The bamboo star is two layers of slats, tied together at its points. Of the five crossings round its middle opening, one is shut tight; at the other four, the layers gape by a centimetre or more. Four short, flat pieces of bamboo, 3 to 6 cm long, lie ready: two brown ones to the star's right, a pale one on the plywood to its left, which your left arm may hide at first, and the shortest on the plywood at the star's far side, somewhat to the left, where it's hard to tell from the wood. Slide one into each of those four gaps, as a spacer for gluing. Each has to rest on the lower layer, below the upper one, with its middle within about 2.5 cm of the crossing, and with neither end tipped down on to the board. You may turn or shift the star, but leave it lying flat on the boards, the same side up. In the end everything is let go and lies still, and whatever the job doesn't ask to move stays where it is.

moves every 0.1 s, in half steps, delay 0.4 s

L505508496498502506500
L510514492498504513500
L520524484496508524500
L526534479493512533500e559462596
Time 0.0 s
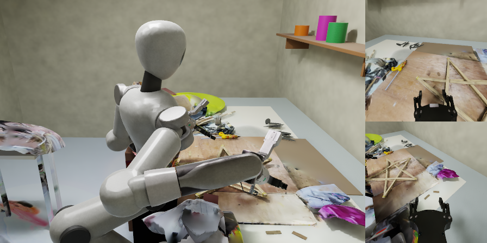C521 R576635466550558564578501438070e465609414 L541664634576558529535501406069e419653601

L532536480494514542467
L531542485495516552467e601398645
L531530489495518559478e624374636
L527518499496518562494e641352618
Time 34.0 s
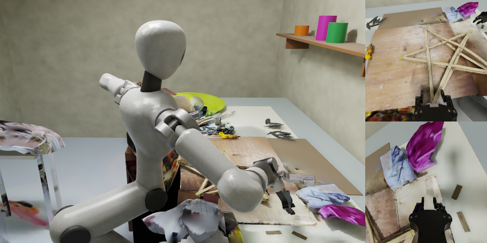C521 R615694505555583507470527408030e543616432 L510677614553585495491500400059e407591642

R490500479486516500500e529474529
R493496474484518499500e527474527
R498492470484516499500e524474525
R499488468487514498500e520472520
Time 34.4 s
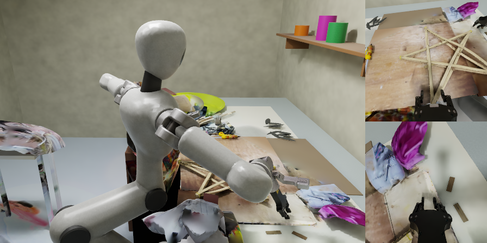C521 R610698502551586492457518412030e550613438 L510677614553585495491500400059e407591642

R501486465488516497500e517472518
R502484468488514497500e515474517
R502484471488512497500e513476516
R503486473491510496500e511480512
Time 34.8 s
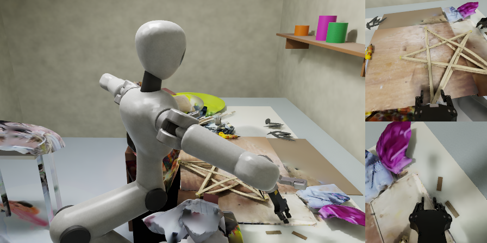C521 R608698495548584476445507417030e555608444 L510677614553585495491500400059e407591642

R501488479493508496500e506484509
R500490486495506497500e506488506
R502494494e504492505
R500496500e502496504
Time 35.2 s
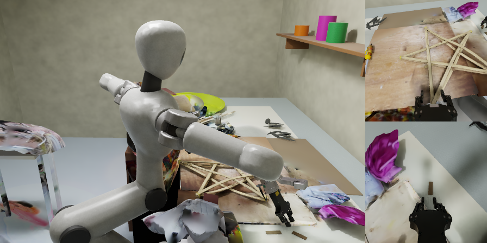C521 R608696487546581464436502423030e557603446 L510677614553585495491500400059e407591642

R501498503
hold
hold
hold
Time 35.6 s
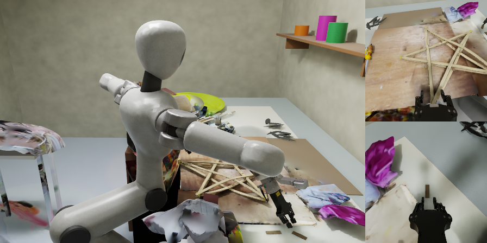C521 R608695484546579459433501425030e558601447 L510677614553585495491500400059e407591642

hold
R506514499
R512528493
R510538488
R509540489
R504534493
R499526497e494528501
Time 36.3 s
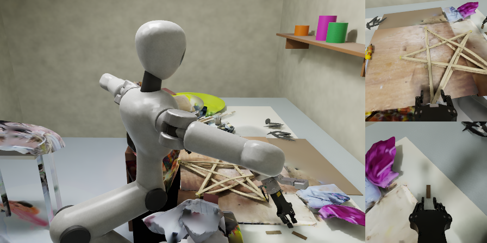C521 R609696484547579460434501425030e558601448 L510677614553585495491500400059e407591642

R498514499e492522497
R493510496
R493508496
R493508496
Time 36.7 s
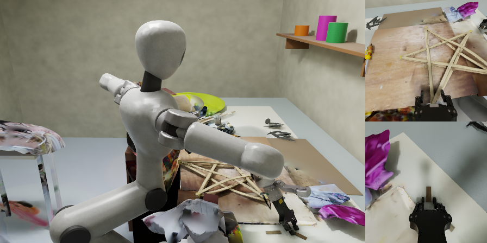C521 R611703483547579460434501425030e558604449 L510677614553585495491500400059e407591642

R493508496
R493508496
R493508496
R493508496
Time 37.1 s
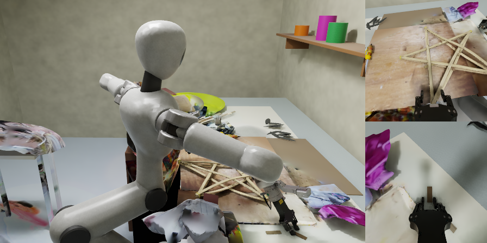C521 R612703483547579460434502425030e558606449 L510677614553585495491500400059e407591642

R493508496498500503491
R493506496498500503490
R495506497499500502483
R496506499499500502487
R497502498500500500492
R497502498500500500494
R497502498499498502494
R497502498499500502494
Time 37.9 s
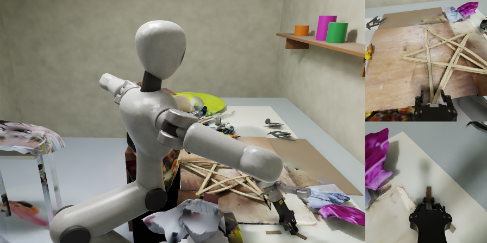C521 R611703483546579459433501425017e558606449 L510677614553585495491500400059e407591642

R494488501499496502504
R491474503499494502500
R484462518499478497500
R471460534499464497500
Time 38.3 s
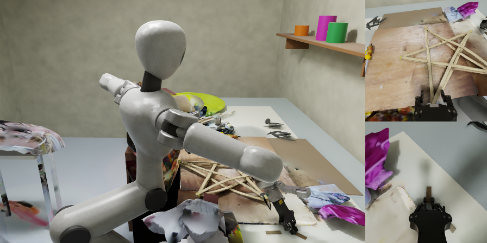C521 R611703483547579460434501425016e558606449 L510677614553585495491500400059e407591642

R460458543498454499500
R457454551499448497500
R462462551499446497500
R468470549499446497500
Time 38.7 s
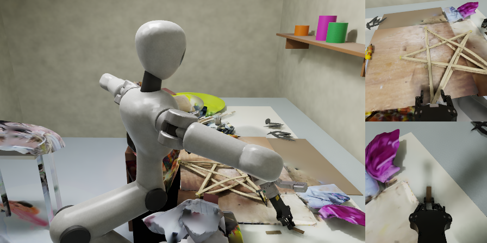C521 R608699486551578465444500417016e557603446 L510677614553585495491500400059e407591642

R479480546498448496500
R485488545498448496500
R488494545497446498500
R491496539497448498500
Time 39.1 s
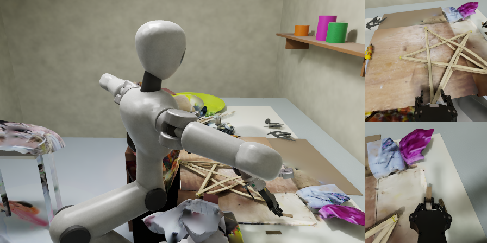C521 R600692497561578485475500403016e554599439 L510677614553585495491500400059e407591642

R491496532499448497500
R489496528499448497500
R489496517498450496500
R489496514498448496500
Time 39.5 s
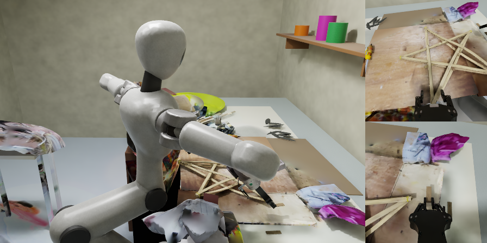C521 R596689508564576510517499402016e551596434 L510677614553585495491500400059e407591642

R488498504498450496500
R489496498499450494500
R487498494498450496500
R487498491496450495500
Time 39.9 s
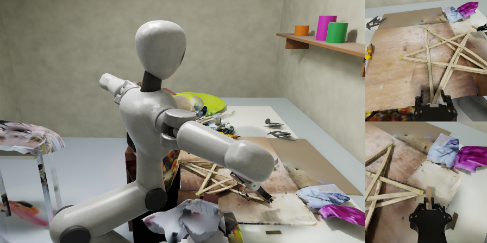C521 R592689517555575536556498417016e546594428 L510677614553585495491500400059e407591642

R487498494497450493500
R487498494498450496500
R484498499498452496500
R484498502499454494500
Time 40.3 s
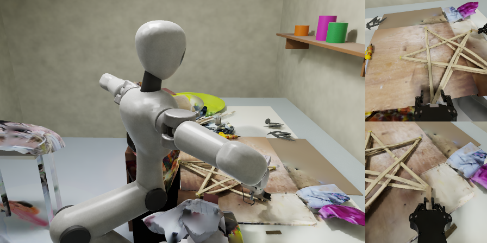C521 R586689519537575555585496447016e540592422 L510677614553585495491500400059e407591642

R472506520501462496500
R465512535499472497500
R453518543498480499500
R453520546498488499500
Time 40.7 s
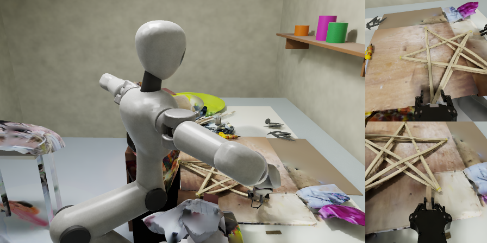C521 R580689518513575565599493488016e539592421 L510677614553585495491500400059e407591642

R451520547500494500500
R452520548
R451522547
R453520546
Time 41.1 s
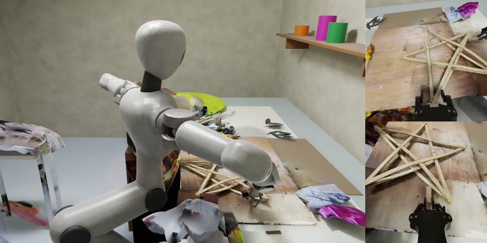C521 R572692526502575566599492507016e544592426 L510677614553585495491500400059e407591642

R463516535
R474512526
R489506514
R497500505
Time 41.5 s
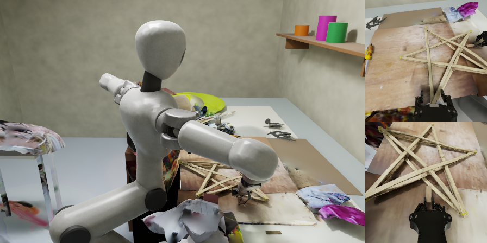C521 R563696535501575566599491508016e549594432 L510677614553585495491500400059e407591642

hold
R504498501
R504498501
R504498501
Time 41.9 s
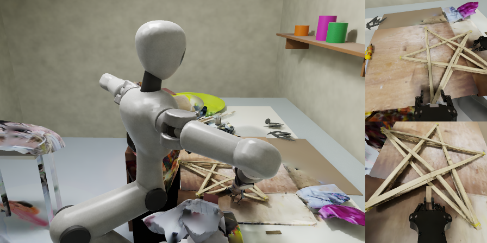C521 R558698540500575566599492509016e552596436 L510677614553585495491500400059e407591642

R504500501
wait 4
R500498514
R499498531
R494498542
R493500543
R493500543
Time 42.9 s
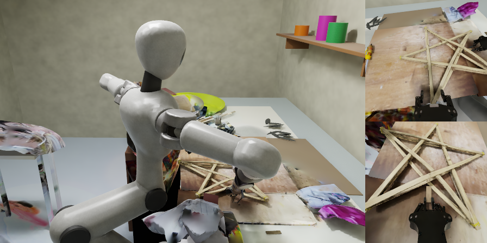C521 R558698540501575566599492508016e552596436 L510677614553585495491500400059e407591642

R493502541
R494502532
R494504524
R497504512
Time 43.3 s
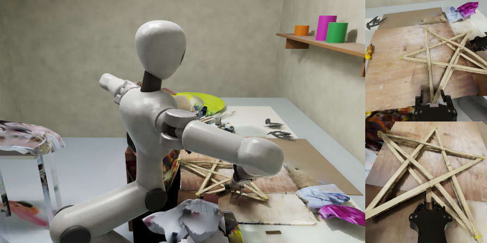C521 R558697548501575566599492508016e556598442 L510677614553585495491500400059e407591642

R498502503
hold
hold
hold
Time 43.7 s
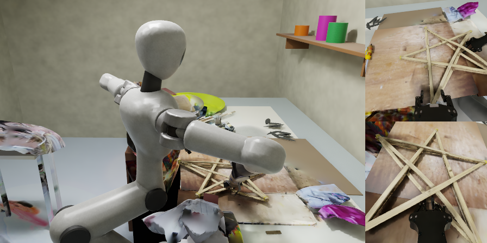C521 R557698554501575566599491508016e558599447 L510677614553585495491500400059e407591642

R497500501500498500514
R497500501500498500507
hold
hold
hold
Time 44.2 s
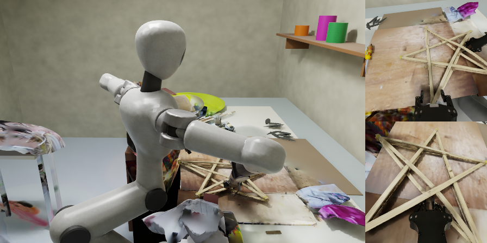C521 R557698554501575566599491509018e558599447 L510677614553585495491500400059e407591642

hold
hold
R502498487
R503496473
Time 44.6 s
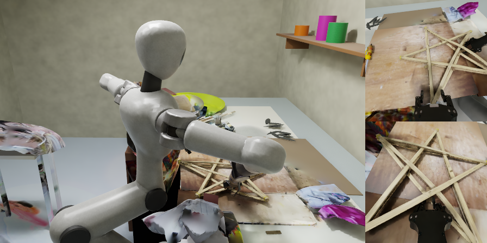C521 R557698554500575566599492509023e558599447 L510677614553585495491500400059e407591642

R512496460495490497500
R518492454490478493500
R530488439489466488500
R537486424485458486500
R544484419484456485500
R544480421485454483500
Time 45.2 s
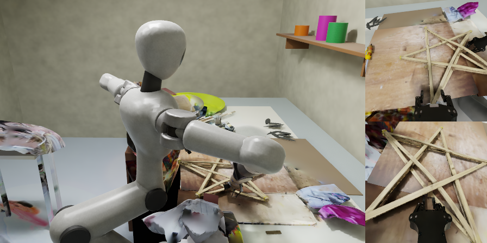C521 R557697548496577564598491517023e557597443 L510677614553585495491500400059e407591642

R542486425485454483505
R538488431487452484505e490496486
R531492437484452485500e495502492
R528496442484454485500
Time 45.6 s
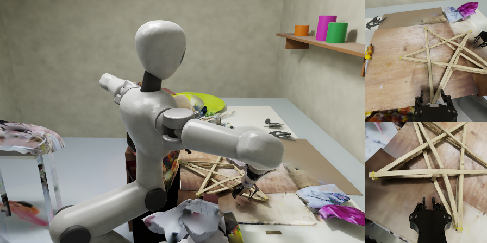C521 R562695532484584551585486550023e554591439 L510677614553585495491500400059e407591642

R525498443485454486500
R529496440485456486500
R530498436486460489500
R529496438488464490500
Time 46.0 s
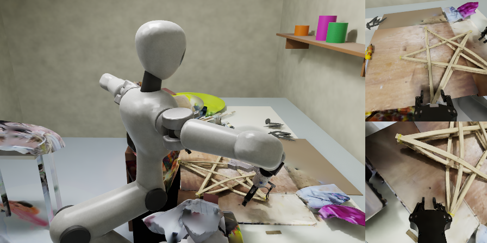C521 R569694517478592533559485580028e553588437 L510677614553585495491500400059e407591642

R530496429489466491500e487506480
R532496421489466491500e481508474
R529500426489472491500
R525498433491474492500
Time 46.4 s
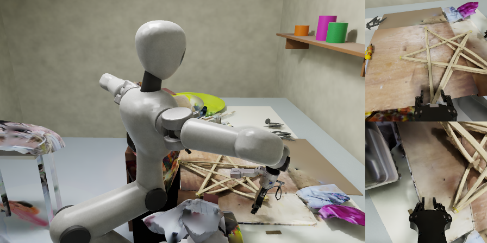C521 R574693504479597516528490596028e553587437 L510677614553585495491500400059e407591642

R520496451494480494500
R515498467498488496500
R507498486
R501500496
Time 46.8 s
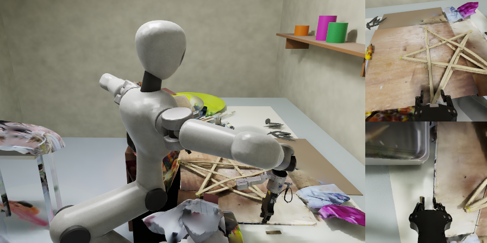C521 R580693488484599502502498600028e550587433 L510677614553585495491500400059e407591642

hold
hold
R496518502
R495536504
